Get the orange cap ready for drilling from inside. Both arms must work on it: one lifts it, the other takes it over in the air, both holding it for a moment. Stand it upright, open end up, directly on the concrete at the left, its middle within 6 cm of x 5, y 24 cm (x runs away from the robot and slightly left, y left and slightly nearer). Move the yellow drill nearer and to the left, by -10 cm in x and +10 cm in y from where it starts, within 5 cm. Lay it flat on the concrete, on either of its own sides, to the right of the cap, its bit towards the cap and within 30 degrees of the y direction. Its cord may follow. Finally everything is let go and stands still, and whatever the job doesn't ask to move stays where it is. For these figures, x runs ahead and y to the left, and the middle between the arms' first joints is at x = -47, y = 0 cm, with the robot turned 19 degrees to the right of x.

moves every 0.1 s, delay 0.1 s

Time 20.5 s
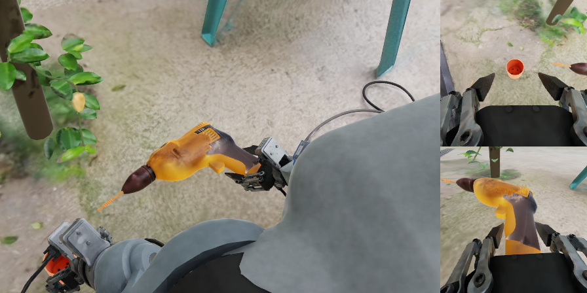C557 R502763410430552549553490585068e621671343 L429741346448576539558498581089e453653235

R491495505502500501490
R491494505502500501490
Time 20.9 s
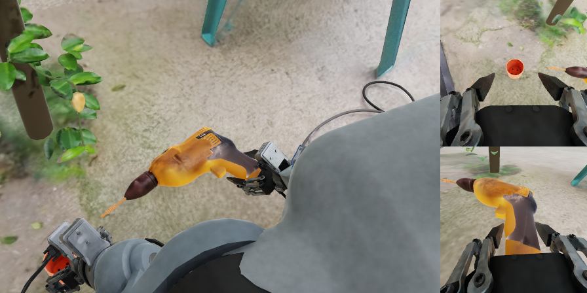C557 R503766410432554550552488585068e620671343 L429741346448576539558498581089e453653235

R491493506502500501490
R491494506
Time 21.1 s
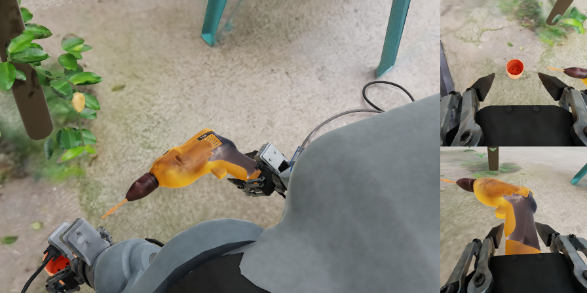C557 R503767410432554550552487584068e619671343 L429741346448576539558498581089e453653235

R492495506501500501490
R494497505501501500490
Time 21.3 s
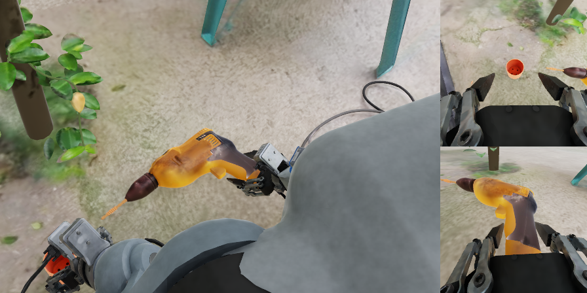C557 R503767410432554550552487584068e619671343 L429741346448576539558498581089e453653235

R495499504
R496501503501500499490
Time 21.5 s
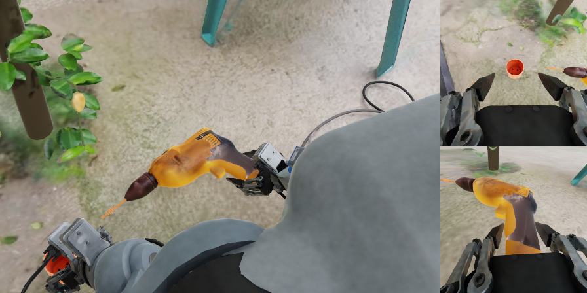C557 R502767410433554551552487584068e618671343 L429741346448576539558498581089e453653235

R497502503
R497501502501500499490
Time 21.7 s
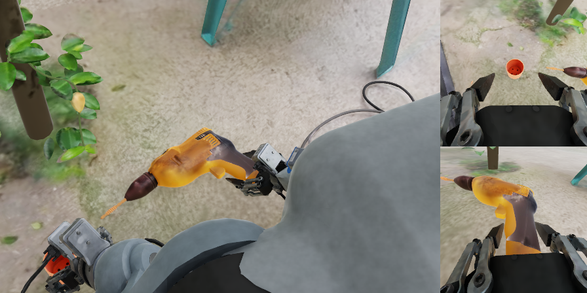C557 R502768411433555551552486584068e618672343 L429741346448576539558498581089e453653235

R497501502
R497500501500501499517
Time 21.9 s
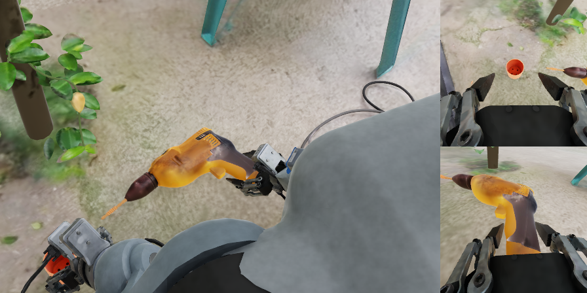C557 R502768411433555551552485584068e617672343 L429741346448576539558498581089e453653235

R497499501500501500517
R497498501500500500515
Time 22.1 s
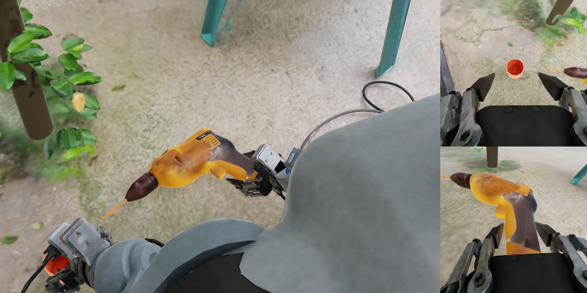C557 R501768411434555551552485584078e617672343 L429741346448576539558498581089e453653235

R500501502500500500506
R501501502
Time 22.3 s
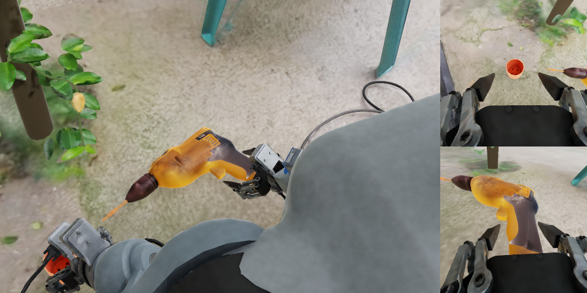C557 R501768411434554551552485584083e617672343 L429741346448576539558498581089e453653235

R501501501
R503498499
R505495498
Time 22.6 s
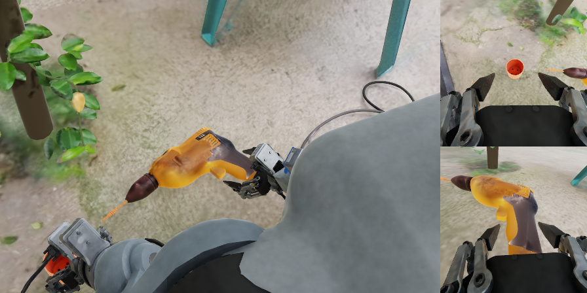C557 R501767411433554551552485584084e618672343 L429741346448576539558498581089e453653235

R511488494
R515482490
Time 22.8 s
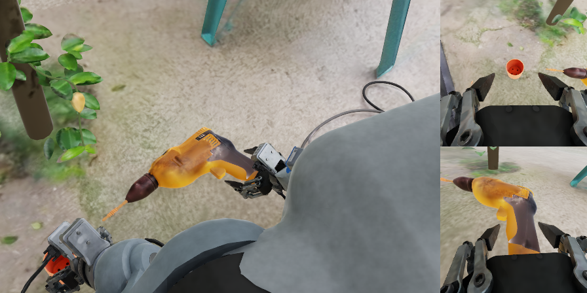C557 R503765410434555551552485584084e621671343 L429741346448576539558498581089e453653235

R518476487
R516475486
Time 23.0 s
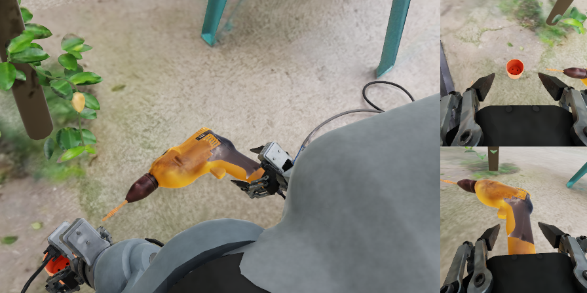C557 R507761408434555551552485584084e627669341 L429741346448576539558498581089e453653235

R511480489
R508484491
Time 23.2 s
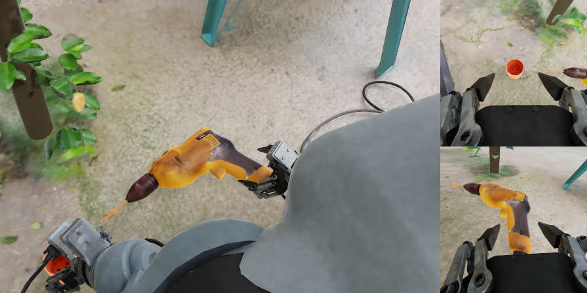C557 R510757405434555551552485584084e632667340 L429741346448576539558498581089e453653235

R509486492
R510488494
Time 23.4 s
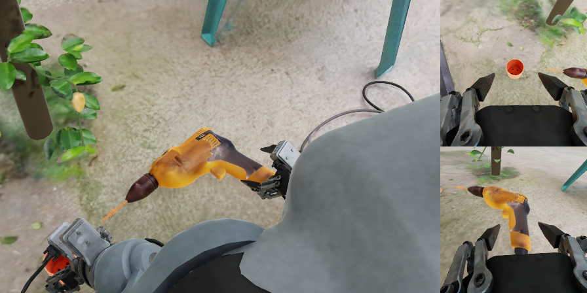C557 R512754404433554551552485584084e635666340 L429741346448576539558498581089e453653235

R508490495
R506492496
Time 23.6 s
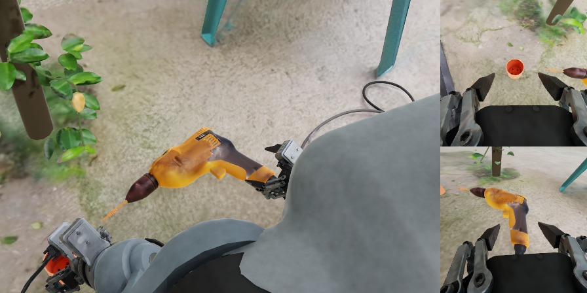C557 R513751402433554551552485584084e638665339 L429741346448576539558498581089e453653235

R505495497
R504496498
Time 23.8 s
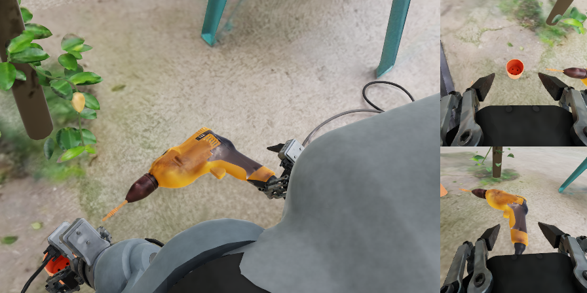C557 R514750402433554551552485584084e639664339 L429741346448576539558498581089e453653235

R505496498
R505496498
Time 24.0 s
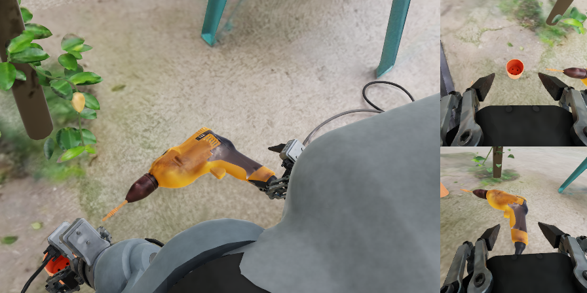C557 R514749401433554551552485584084e640664339 L429741346448576539558498581089e453653235

R506496498
R504497499
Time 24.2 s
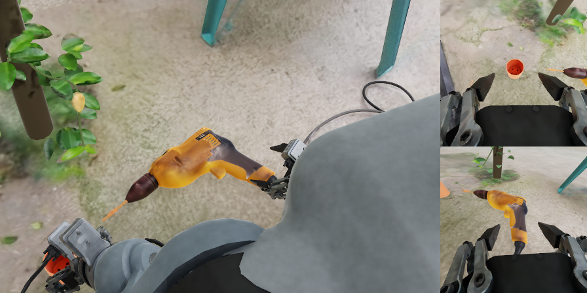C557 R515748400433554551552485584084e641663339 L429741346448576539558498581089e453653235

R503499500
hold
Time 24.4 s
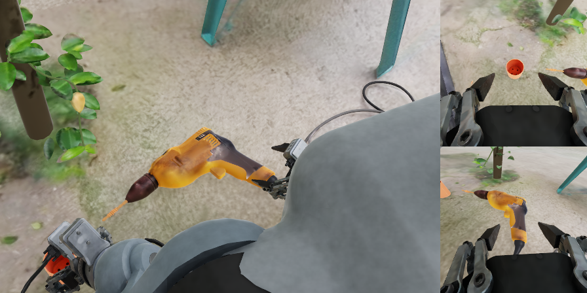C557 R515747400433554551552485584084e642663338 L429741346448576539558498581089e453653235

R502502501
R502502502
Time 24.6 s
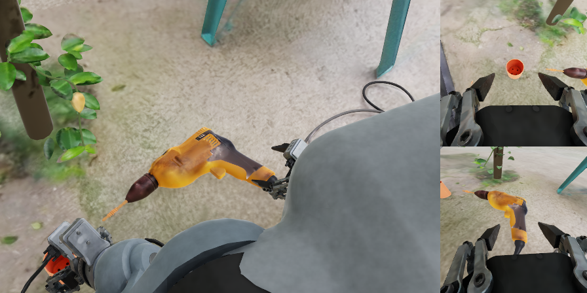C557 R516747400433554551552485584084e642663338 L429741346448576539558498581089e453653235

R502502502
R501502501
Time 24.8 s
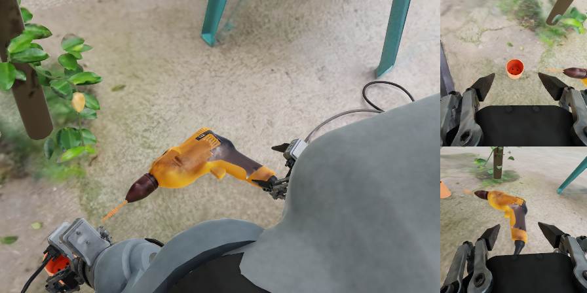C557 R516747400433554551552485584084e642663338 L429741346448576539558498581089e453653235

R501502501
R501502501
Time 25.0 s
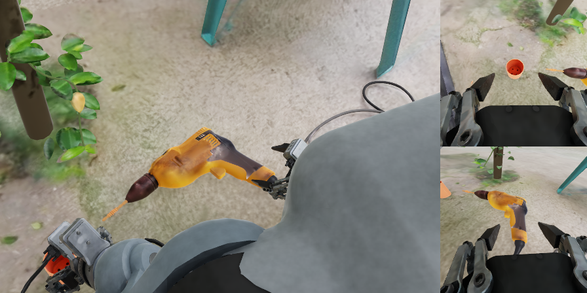C557 R516747400433554551552485584084e642663338 L429741346448576539558498581089e453653235

R501502501
R502502501
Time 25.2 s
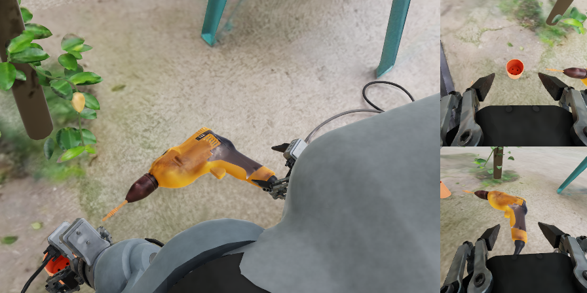C557 R515747400433554551552485584084e642663338 L429741346448576539558498581089e453653235

R502502501
R501501501
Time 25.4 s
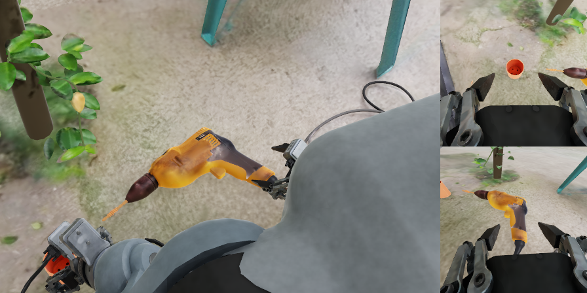C557 R516747400433554551552485584084e642663338 L429741346448576539558498581089e453653235

R501501501
hold
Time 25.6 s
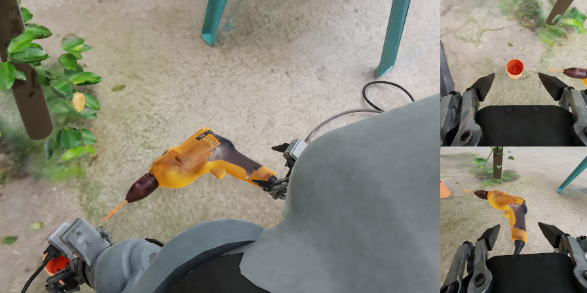C557 R516748400433554551552485584084e642663338 L429741346448576539558498581089e453653235

hold
hold
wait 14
done
